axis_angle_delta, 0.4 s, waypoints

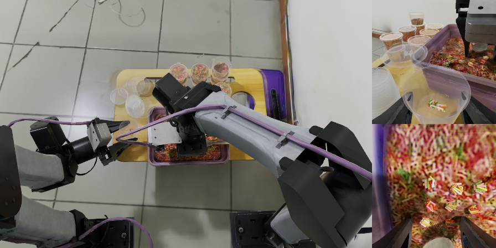R 217 -20 60, -6 8 -100, 100 8 -5, 45. L 249 130 75, 40 -91 -15, -92 -40 1, 44. Camera 60 1 727, 30 -3 -95, -4 -100 2

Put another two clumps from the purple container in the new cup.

right position: 0.0 0.0 -0.3; rotation: -0.55 0.82 -0.11 0.2; gripper: 4.1
left position: 0.0 0.0 0.0; rotation: -0.65 -0.17 -0.74 0.1; gripper: 4.3
